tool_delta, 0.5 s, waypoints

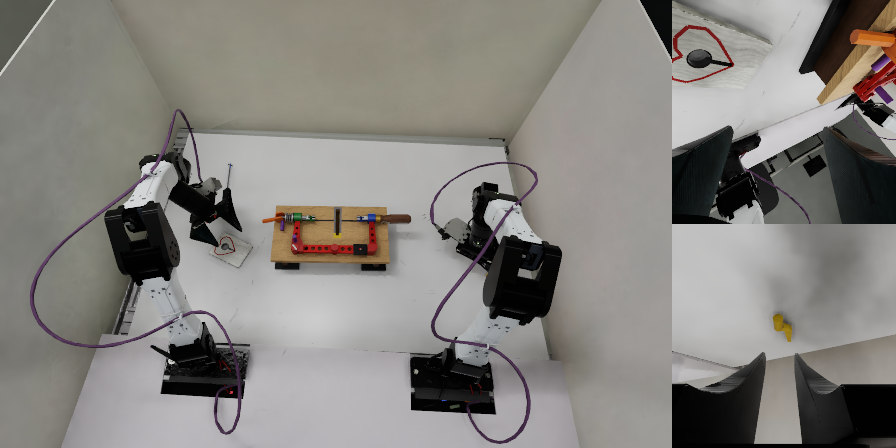R 421 926 367, 20 97 -15, 59 0 81, 27. L -295 878 437, 55 83 -13, 82 -51 26, 85. Camera 984, 0 88 47, 100 0 0

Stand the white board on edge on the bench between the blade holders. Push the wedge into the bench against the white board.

R492500502499495501499 L521465490525518425501
